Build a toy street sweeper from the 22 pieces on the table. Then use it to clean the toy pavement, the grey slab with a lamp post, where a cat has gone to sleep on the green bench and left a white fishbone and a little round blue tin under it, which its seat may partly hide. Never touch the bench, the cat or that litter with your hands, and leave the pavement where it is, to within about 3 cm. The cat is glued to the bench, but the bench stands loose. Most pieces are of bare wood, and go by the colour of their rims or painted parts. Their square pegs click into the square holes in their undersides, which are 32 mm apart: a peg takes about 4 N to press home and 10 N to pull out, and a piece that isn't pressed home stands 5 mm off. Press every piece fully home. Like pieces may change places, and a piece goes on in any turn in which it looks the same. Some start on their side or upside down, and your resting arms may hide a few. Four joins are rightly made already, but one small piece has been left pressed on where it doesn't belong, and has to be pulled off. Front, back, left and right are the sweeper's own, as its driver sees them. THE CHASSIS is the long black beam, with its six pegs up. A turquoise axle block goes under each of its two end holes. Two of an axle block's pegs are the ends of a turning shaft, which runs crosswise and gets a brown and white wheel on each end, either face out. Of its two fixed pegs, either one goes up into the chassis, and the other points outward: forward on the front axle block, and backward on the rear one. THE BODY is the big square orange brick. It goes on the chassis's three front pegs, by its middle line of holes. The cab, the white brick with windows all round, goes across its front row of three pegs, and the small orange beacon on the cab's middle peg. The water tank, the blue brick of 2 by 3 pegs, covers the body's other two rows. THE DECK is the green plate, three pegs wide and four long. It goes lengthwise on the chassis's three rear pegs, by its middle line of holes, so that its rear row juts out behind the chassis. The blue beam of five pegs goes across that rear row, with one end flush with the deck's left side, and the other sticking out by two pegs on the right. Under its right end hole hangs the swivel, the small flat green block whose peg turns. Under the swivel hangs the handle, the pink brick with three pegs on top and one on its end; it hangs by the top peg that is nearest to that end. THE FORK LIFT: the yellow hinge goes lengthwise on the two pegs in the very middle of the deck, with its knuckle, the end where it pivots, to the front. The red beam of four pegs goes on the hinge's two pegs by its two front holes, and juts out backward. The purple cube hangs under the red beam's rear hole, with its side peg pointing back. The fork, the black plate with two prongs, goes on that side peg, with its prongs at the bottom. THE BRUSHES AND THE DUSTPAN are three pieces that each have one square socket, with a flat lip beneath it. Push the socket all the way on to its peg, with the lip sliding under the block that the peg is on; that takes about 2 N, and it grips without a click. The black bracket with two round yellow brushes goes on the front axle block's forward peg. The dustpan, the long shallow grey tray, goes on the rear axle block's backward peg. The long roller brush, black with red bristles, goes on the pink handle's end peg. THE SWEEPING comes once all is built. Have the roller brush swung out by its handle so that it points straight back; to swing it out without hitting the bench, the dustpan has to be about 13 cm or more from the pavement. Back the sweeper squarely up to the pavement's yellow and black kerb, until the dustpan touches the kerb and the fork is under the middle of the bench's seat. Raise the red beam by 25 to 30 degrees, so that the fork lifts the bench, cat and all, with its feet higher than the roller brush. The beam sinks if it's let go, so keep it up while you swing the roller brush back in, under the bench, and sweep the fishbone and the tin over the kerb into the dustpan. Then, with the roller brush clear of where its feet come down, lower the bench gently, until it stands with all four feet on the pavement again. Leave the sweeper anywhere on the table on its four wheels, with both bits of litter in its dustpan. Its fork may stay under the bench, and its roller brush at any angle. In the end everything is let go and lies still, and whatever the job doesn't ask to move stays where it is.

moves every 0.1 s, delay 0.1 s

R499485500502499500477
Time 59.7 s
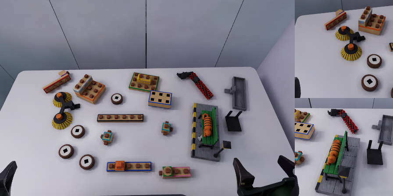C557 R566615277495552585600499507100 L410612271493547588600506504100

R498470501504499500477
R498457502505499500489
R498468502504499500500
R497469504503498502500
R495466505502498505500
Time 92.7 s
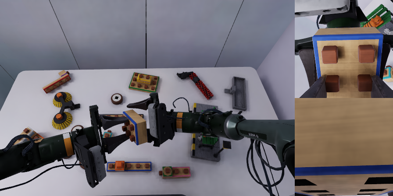C557 R484629311407529523492423563076 L487621302590520540510578438045

R501503499 L500496500
R502503499 L500496500
R501503499 L500496500
R512500496 L500496500
R523497494 L500497500
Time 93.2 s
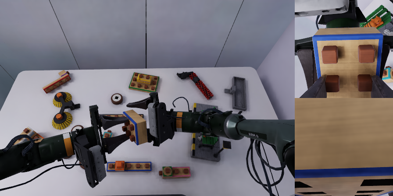C557 R485629311407528523492422563077 L488621302590519540511577438045

R531493500501504498500 L491498513502494503490
R531490507500508499500 L483498527503488507490
R522492508500508499500 L483500526503488507490
R521492517500512499500 L479504529500485508490
R522491525500516498500 L475506532498483508490
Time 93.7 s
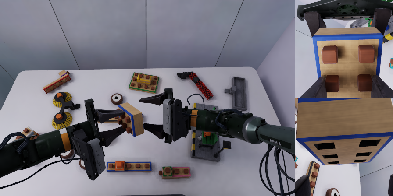C557 R494624314409528530495420560077 L484619307585522548513580441045

R521492525500516498500 L476506530498484507490
R524490529499518499500 L472507530497483507490
R526487531499520500500 L469508530496482507490
R524488528500518500500 L473507526496484506490
R527485529500519501500 L470508525495483506490
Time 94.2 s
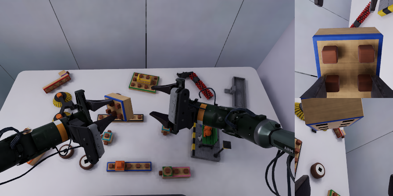C557 R503620324418530549505419559077 L473621318571530563518579442045

R530484529500520501500 L466510525494482507490
R527486525499518501500 L470509520495485506490
R530485524499519502500 L467510519494484506490
R534484524498520503500 L464511518493483506490
R531486521498518503500 L469509515493485505490
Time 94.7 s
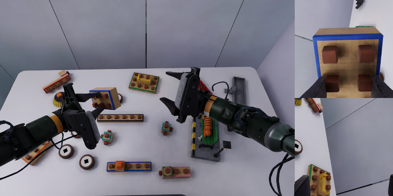C557 R513614334432530567519419555077 L461624326554539574525577441045

R533485519498519503500 L466511513492484505490
R537484518498520504500 L463512512491483505490
R532487515498517503500 L468511509492486504490
R535487513497518505500 L466512507491485504490
R539486512496520505500 L463513506489484504490
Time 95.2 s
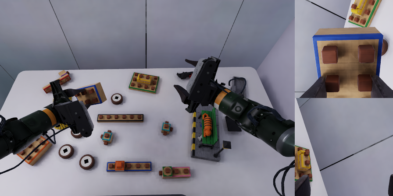C557 R526609341448529581533420550077 L448628331536549579534573440045

R533488509497517505500 L469511504491486503490
R536488507496518506500 L467513501489485503490
R540488505496520507500 L464515498487483503490
R533490504497516505500 L471513498489486502490
R535491501496518507500 L469515494488485501490
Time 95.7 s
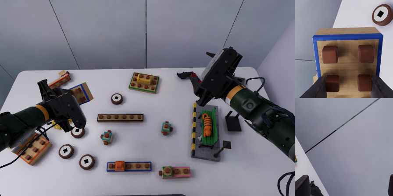C557 R540604344467530590549425543077 L435631331518560578543567439045

R539491499495519507500 L466517492486484501490
R531493499496515506500 L474514492488488501490
R533494496495516507500 L472516489486487502490
R536495492494518509500 L471518486484486502490
R541496487493521511500 L467520481481484501490
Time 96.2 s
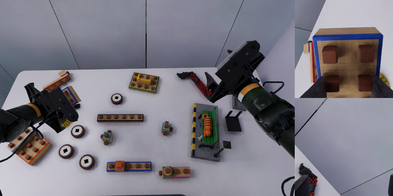C557 R554601343484533593563431535077 L423635329504570572554559440045

R542497484492522513500 L466523476479482500490
R539500480491521514500 L470523472478483498490
R536501477491521515500 L473523470477484498490
R531504473490519516500 L477522467477485497490
R528506471490518516500 L479521465476486496490
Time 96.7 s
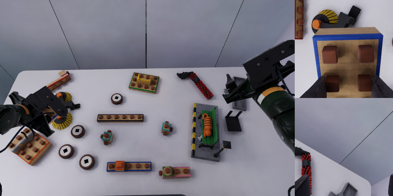C557 R570600335505542590582447521077 L411641320491584553570543443045

R522509468490517517500 L483519463476487495490
R518511466489516517500 L485518461475488493490
R512513464489515518500 L488517460474489492490
R508514462489514520500 L489517458474490491490
R502515463489512520500 L487519462476494492490
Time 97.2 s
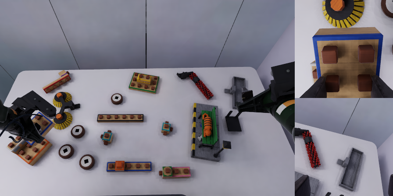C557 R578604321513557581595469506077 L403646307491596526583522449045

R498514466490509518500 L486520467479497492490
R496512472491507515500 L488518473482500493490
R495509477493505512500 L492517482487501495490
R494508482494503509500 L495516489491502496490
R494506485495502507500 L497515493493501497490
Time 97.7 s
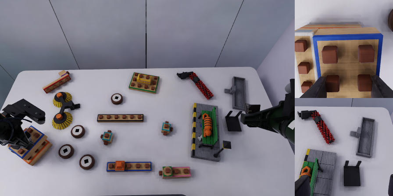C557 R577609309509569572600491497077 L397652298496600507587507452045

R495505488496502506500 L499513495494502497490
R496505490497502505500 L499512496496501498490
R497504491497502505500 L499511497496501498490
R497504491497502505500 L499511497496501498490
R496505491497502505500 L500511496496502498490
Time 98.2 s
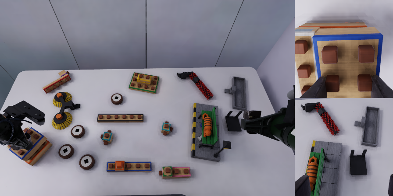C557 R575611304506572569600497494077 L395656299497600505587505452045

R496504492497501504500 L500509495496502498490
R497504495498501503500 L502507494496501498490
R498503497 L503506493496501498490
R499502499 L504505493496501498490
R499503499 L504505493496501498490
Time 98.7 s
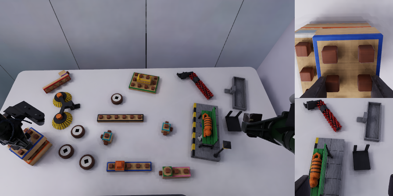C557 R575611302505573569600500493077 L394657300497600506587506451045

R499503499 L504505493496501498490
R499503499 L503505493496501498490
R500503499 L503504494497501498490
R500502499 L502502495
R500502499 L502501496
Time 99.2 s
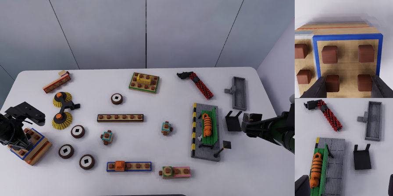C557 R574611302504573568600501493077 L394658299498600504587504450045

L501501496
L501501497
hold
hold
hold
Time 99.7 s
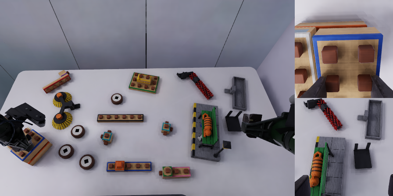C557 R574611302504573568600501493077 L394658298499600503587503450045

hold
L501501498
L502501495499500500490
L502501496
hold
hold
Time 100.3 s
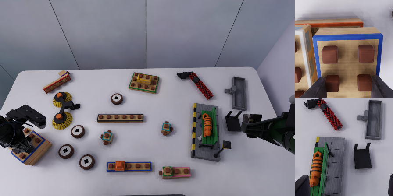C557 R574611302504573568600501493077 L395659297499600501587501450045

L499498501
L499498501
L499498501
L499498501
L499498501
hold
hold
hold
hold
hold
L500501501
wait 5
L501501502500500501490
L501501503
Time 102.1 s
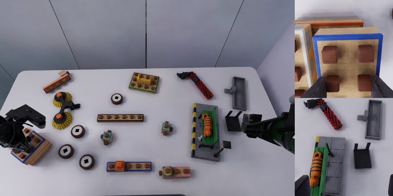C557 R574611302504573568600501493077 L395659297499600502587502451045

L501501502
L501501502
L501502501
L500502501
L500503500
L500503500
L500504500
L500505499
L500506499
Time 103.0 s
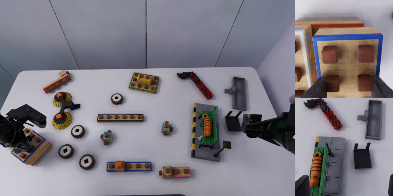C557 R574611302504573568600501493077 L395659297498600502587502451045

L500507498
L500506498
L500505498
L500505498
L500505498
L500505498
L500505498
L500505498
L500505498
L500500498
L500496499
L500494498
L500492499
L500494499
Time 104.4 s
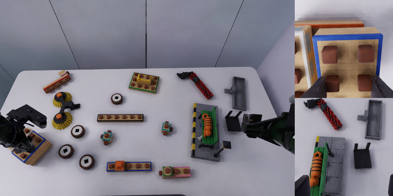C557 R574611302504573568600501493077 L395659297498600502587502451045

L500497500
L499498501
L499498501
L500498501
L500498501
L500498501
L500498501
L500498501
L500498501
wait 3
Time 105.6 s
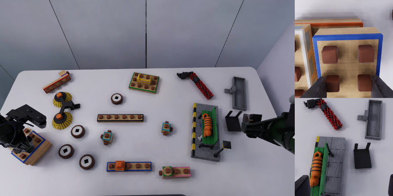C557 R574611302504573568600501493077 L395659297498600502587502451045

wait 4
L500500500500499501490
hold
L500501500
hold
L500502500
L500503499
L499503499
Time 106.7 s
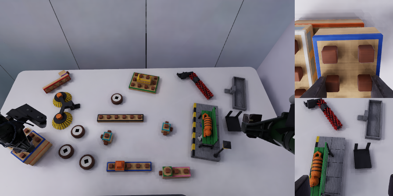C557 R574611302504573568600501493077 L395658297498600502587503451045

L499503498
L500505498
L500506498
L499507498
L499507498
L500507498
L500506497
